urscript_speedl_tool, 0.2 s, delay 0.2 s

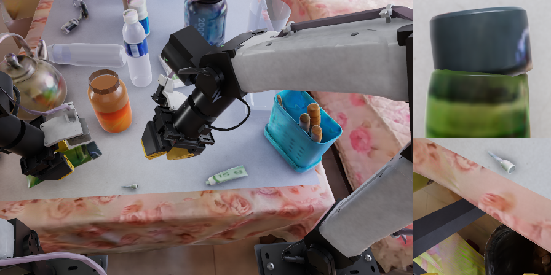R -58 459 282, -54 83 -15, 77 56 30, 37. L -269 546 315, 32 93 19, 44 3 -90, 45. Camera 608, 5 82 57, 100 -6 0

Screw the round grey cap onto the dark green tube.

speedl(in_tool([-0.021, -0.018, 0.041, -0.34, -0.45, -1.02]), a=5) # right
rq_move(157) # right
speedl(in_tool([-0.008, 0.001, 0.022, -0.01, -0.01, 0.01]), a=5) # left
rq_move(160) # left
